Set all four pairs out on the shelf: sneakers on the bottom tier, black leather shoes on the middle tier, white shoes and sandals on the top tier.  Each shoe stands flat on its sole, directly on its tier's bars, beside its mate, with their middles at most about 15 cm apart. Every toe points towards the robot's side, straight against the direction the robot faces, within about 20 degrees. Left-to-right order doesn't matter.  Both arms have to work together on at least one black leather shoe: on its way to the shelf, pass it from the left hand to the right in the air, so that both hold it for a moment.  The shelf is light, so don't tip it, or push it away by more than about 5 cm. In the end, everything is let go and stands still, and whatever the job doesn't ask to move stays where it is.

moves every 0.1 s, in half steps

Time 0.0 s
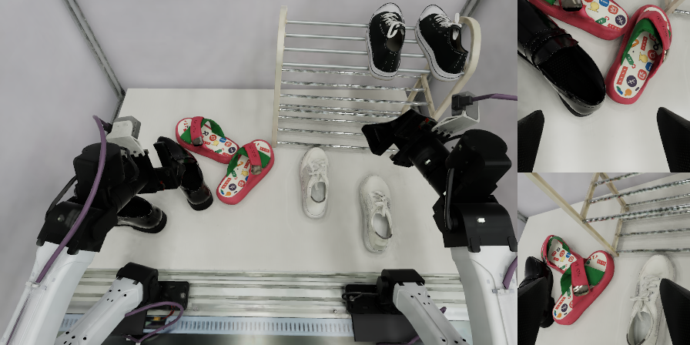C560 R565625349475516595585550514087 L444649343521548585596475491087

R498498508501502497487
R495496515499504496487
R494492530499510491467
R491484542498516487476
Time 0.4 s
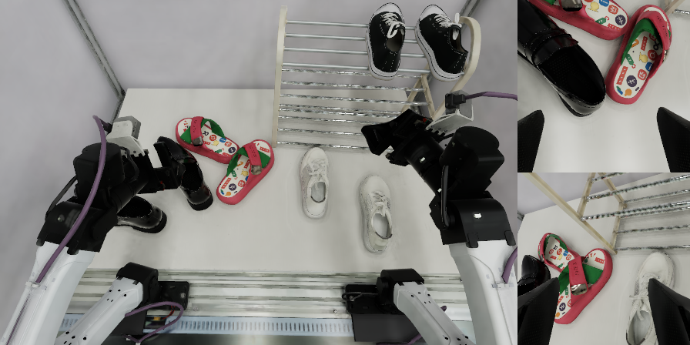C560 R563627351476519595586549512060 L444649343521548585596475491087

R491468556503524479460
R493452567506532472471
R494448575509540466462
R496446582508546461479
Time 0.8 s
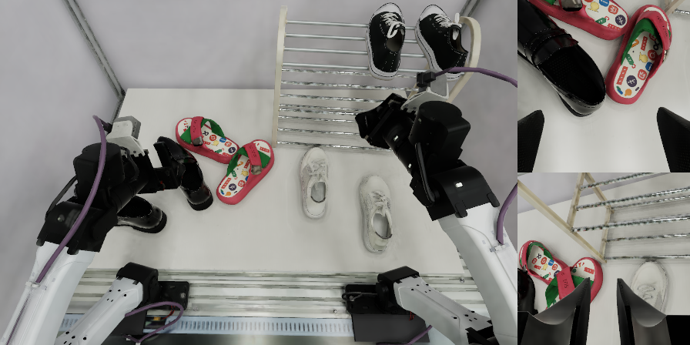C560 R557625362486524596592539504012 L444649343521548585596475491087

R510456558509540470489
R511456557511544469495
R508448557512546468500
R495436568515550464500
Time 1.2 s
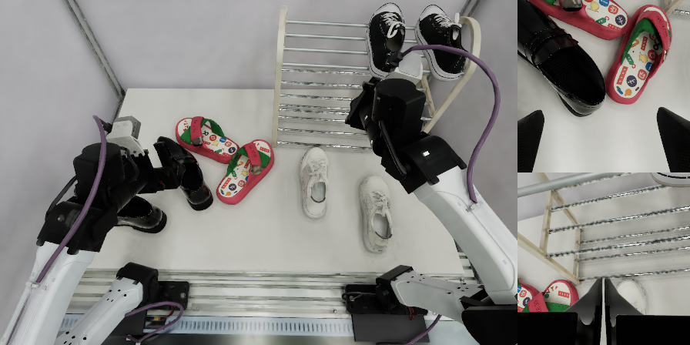C560 R553624372506526597596524488000 L444649343521548585596475491087

R483446573512550461500
R500458572510554460500
R507454569511554459500
R527454573512546468500
